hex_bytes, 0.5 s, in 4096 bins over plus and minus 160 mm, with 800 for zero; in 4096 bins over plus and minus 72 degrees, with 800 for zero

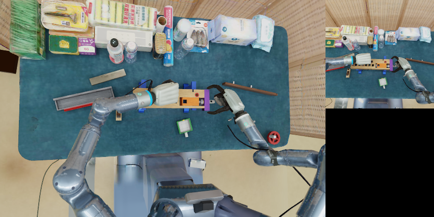R 368 787 69, -87 49 0, 0 1 100, 98, tips -26 71 139, -34 154 141, -40 78 98, -55 78 85, -68 79 71. L 166 791 101, 8 97 22, 100 -9 0, 0, tips -9 101 103, 11 107 141, 17 79 86, 33 80 75, 51 81 70. Camera 948, 20 98 4, 98 -20 0

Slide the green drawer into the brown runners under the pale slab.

7E060940A88A6E661E00B8008008008008008008008008008008008008008008007FF8037F8800800800FFF800800800800800800800800800800800800800800800
